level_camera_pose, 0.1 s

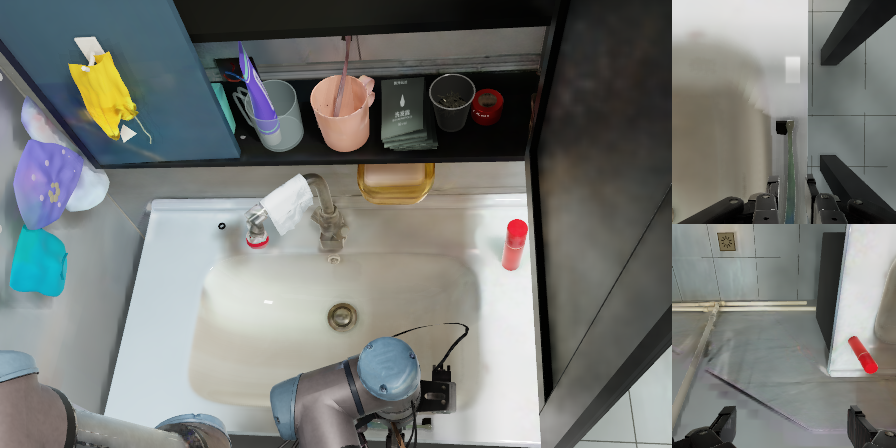R 384 754 345, 4 87 49, -100 -1 9, 88. L -49 1114 245, -2 100 2, -8 1 -100, 23. Camera 1181, -12 87 48, 99 13 0
R596688336504587549400499509088 L488778311498600502492501400023

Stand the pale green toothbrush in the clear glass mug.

L487784311499600501493501400024
